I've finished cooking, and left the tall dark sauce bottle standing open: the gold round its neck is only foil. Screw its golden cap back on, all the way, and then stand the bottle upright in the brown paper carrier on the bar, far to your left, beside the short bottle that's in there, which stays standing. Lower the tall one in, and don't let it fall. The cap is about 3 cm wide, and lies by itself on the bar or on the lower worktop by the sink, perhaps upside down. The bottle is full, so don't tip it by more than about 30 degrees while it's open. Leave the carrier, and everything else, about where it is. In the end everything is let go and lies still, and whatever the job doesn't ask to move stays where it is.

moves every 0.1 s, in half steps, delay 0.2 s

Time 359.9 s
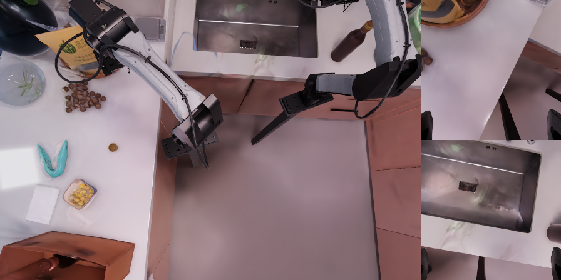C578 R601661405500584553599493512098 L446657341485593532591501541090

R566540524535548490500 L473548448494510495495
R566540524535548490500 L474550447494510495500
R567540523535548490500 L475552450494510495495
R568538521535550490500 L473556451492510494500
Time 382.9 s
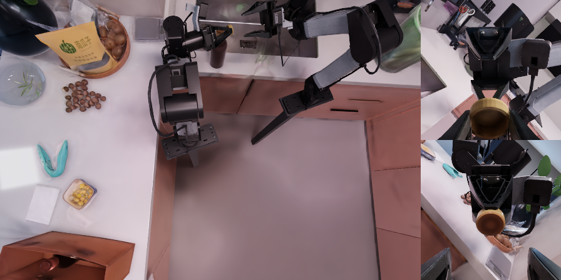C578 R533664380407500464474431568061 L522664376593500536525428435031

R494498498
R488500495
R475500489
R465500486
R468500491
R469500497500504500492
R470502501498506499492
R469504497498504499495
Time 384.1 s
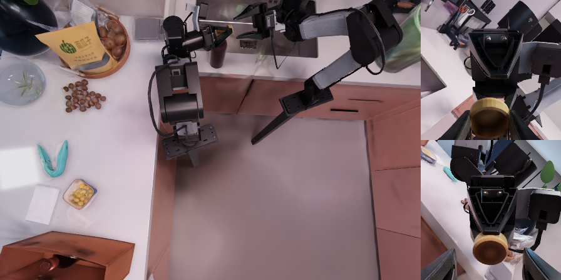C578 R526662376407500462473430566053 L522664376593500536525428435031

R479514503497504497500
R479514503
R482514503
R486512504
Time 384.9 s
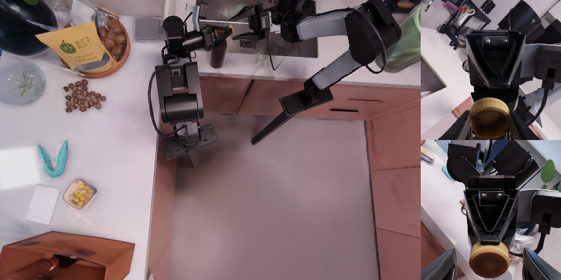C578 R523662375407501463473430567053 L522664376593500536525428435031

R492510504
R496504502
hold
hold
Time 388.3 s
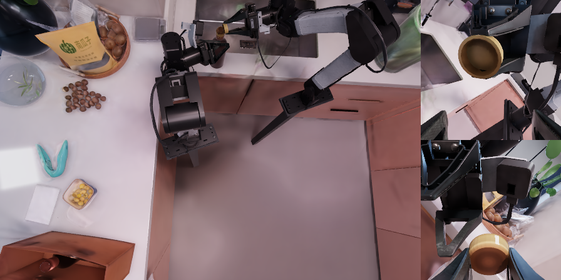C578 R518669381405513473472429565030 L518676370588507548538428441067

R465578526511516441490 L479570527512458529508
R475576523512514439490 L480570536512458532500
R485568521513512438490 L479562543513458534506
R491562516515508436490 L477558549514456536500
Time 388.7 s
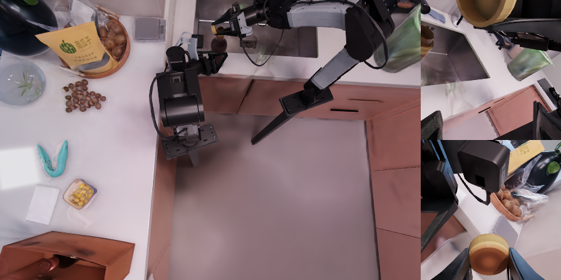C578 R509675384408535482461431561030 L516690371576518562555432452077

R500556516513506435490 L478552547513456537505
R507550514513504435490 L479550543512454539500
R515546516512502434490 L483544533510454540506
R524542515512500434490 L482544527510454540500
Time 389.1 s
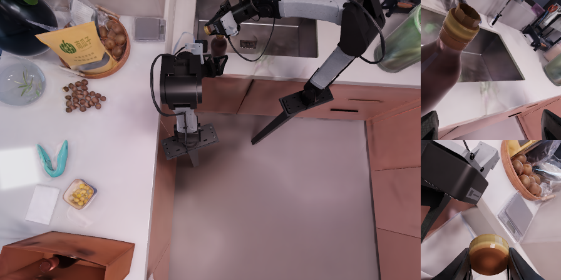C578 R504679387420559490446437556030 L516703376561530574573442463083

R533536517510498432490 L484542518510454540506
R541534517509496431490 L484540515510452540500
R548534517506494431490 L486530514513452540505
R557536517504494430490 L483520514513452540500
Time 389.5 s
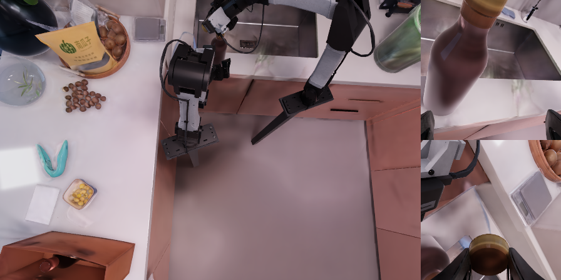C578 R503680391438579497431448550030 L518713378541541581588459477090

R564542515500494429490 L480512520517450538505
R568542513499494431490 L481504526520450535500
R560538504494494445490 L478500520516460527500
R559536498493494449490 L473494519516462521500
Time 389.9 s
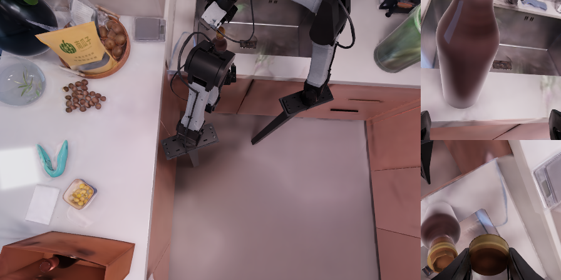C578 R506681396462592502418465546030 L521720378519546587597479490095

R554530496494494455490 L473492516514466517500
R547526500494494461490 L480498514511470518500
R543526499494496464490 L488500508508476515500
R541528498493496465490 L486502507507478514500
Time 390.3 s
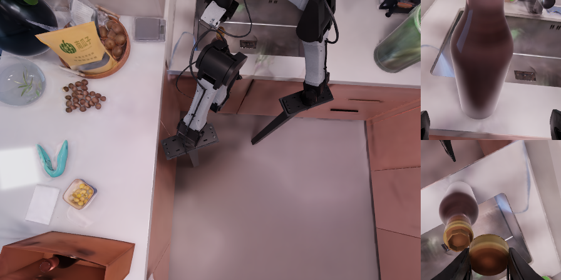C578 R510683399479598503412480544030 L520721381501541591600491503096

R537526500492496467490 L485504505505478515500
R535526499492496467490 L488508505505480515500
R534522494491496471490 L487506502502484513500
R532520490491498477490 L487506500502488510500
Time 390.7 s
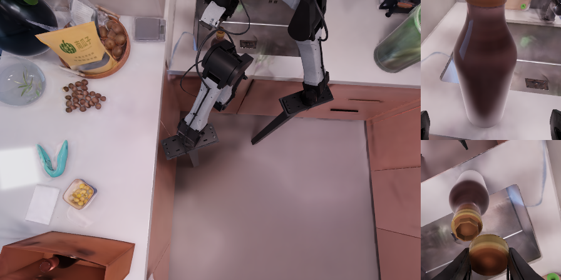C578 R512685401490599504410490543030 L520721383491537593599497511096

R529516488490498481490 L484502497500490506500
R524514487492498485490 L488504495502492504500
R520514488492498488490 L493502496
R518516489492498488490 L494502498
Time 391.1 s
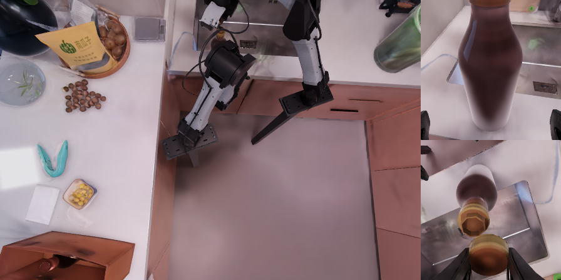C578 R514686402496600503410495543030 L520721383485535592599500516096

R516516490492498488490 L496500499
R512512492494498492490
R507504495
R504496498
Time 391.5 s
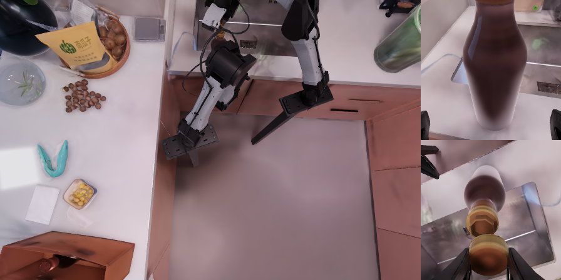C578 R516688401501600501409500542030 L519722383483535592598502517096

R500496500
hold
R500496500
R499496502
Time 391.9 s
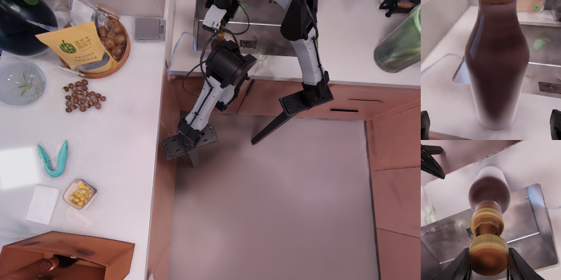C578 R517688400502600500409502541030 L519722383483535592598502518096

R499496502
hold
hold
hold
R498496499
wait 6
L501506508
L500510518502496501500
L502522544509490502500
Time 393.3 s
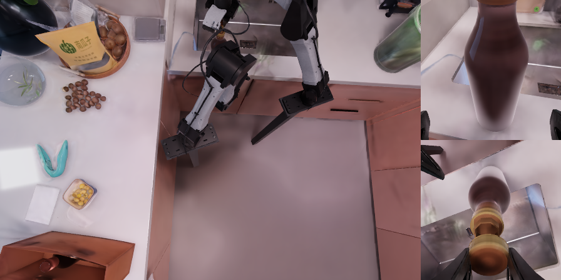C578 R517688400502600500409502541030 L519721383483534592598501518096

L499528562513484503500
L494528566515480504500
L481518560512480505500
L476506550512484505500
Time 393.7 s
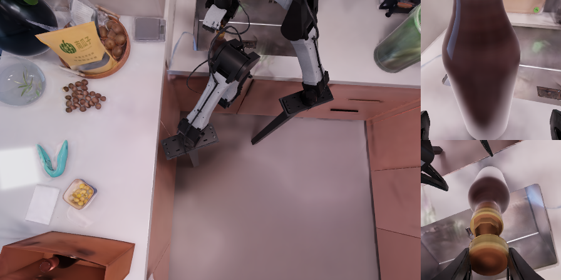C578 R517688400502600500409502541030 L522727389480532593598501521096

L475504542506488505500
L478502526503492505500
L480502520500494506500
L482504519500496506500
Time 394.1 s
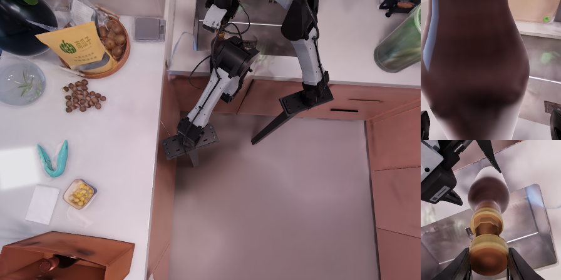C578 R517688400502600500409502541030 L521729397474527593596499527096

L480508520499496504500
L480506520
L484506518
L487506518
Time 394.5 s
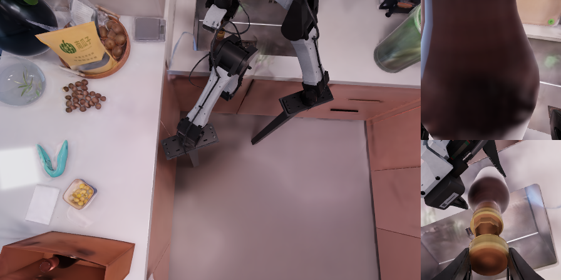C578 R517688400502600500409502541030 L519730400472526592596499529096

L490510518
L488510514496502505500
L491508508496502505500
L492508504496502505500
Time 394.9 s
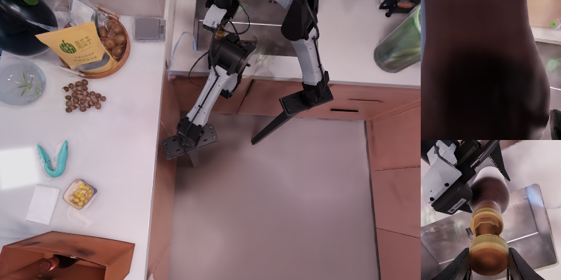C578 R517688400502600500409502541030 L518730402471525593595499530096

L492506504496500505500
L492506504
L492506504
L493506502
L494506500
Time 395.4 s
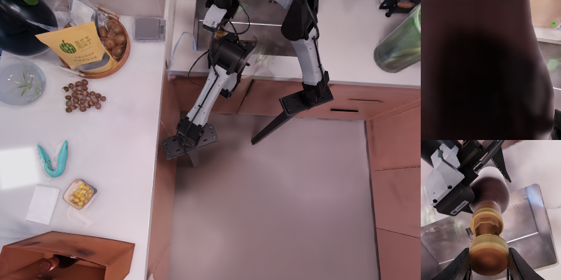C578 R517688400502600500409502541030 L518730403472525593596499529096

L497504500
hold
hold
hold
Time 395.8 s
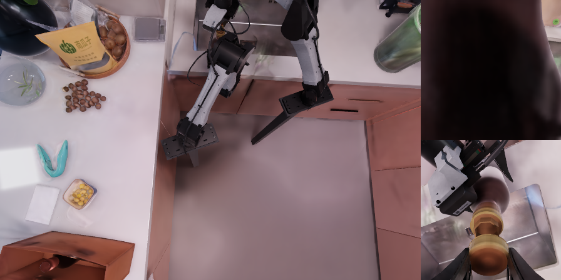C578 R517688400502600500409502541030 L517731403471526592596501530096

hold
L500498500501500498460
L500498500501500498460
L500498500501500498460
